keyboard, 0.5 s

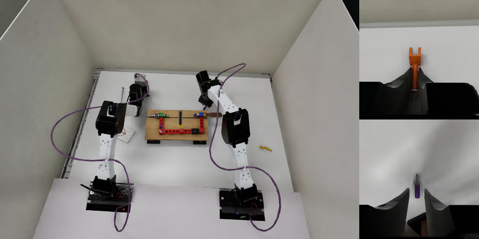R 156 952 609, 23 90 37, 81 3 -58, 26. L -216 966 752, 9 21 97, 100 0 -10, 10. Camera 984, 0 88 47, 100 0 0

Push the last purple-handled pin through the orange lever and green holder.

L> x10
